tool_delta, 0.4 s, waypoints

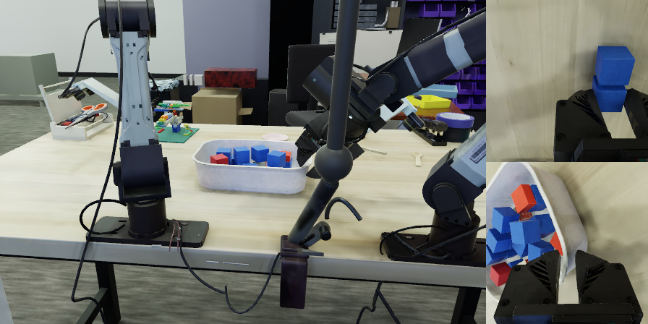R 132 291 730, -25 72 65, 61 64 -47, 17. L -265 320 941, 0 100 0, 10 0 100, 30. Camera 349, 0 36 93, 100 0 0

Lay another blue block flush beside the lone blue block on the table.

R500500500500500500499 L502500504500500502488
